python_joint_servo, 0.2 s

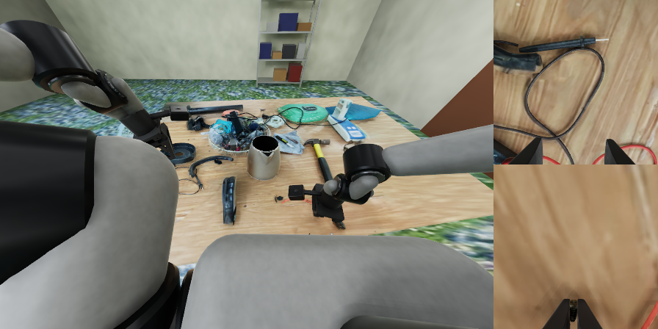R joints -95 60 -111 -132 56 54 -10, 268 -162 13, 1 0 -100, 97 -26 1, 3. L joints -37 126 -19 -144 56 31 -57, 369 292 184, 11 -23 -97, -91 -42 0, 30. Torso joints 334. Base. Camera 64 59 449, 70 2 -71, 2 -100 -1
right.servo_j([-1.665, 1.045, -1.945, -2.309, 0.970, 0.941, -0.179])
right.gripper.move(0.003)
left.servo_j([-0.653, 2.206, -0.326, -2.515, 0.970, 0.537, -0.989])
left.gripper.move(0.030)
torso.move(0.334)
base.move(0.000, 0.000, 0.000)

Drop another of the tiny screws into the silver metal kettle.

right.servo_j([-1.671, 1.049, -1.948, -2.313, 0.969, 0.941, -0.182])
right.gripper.move(0.000)
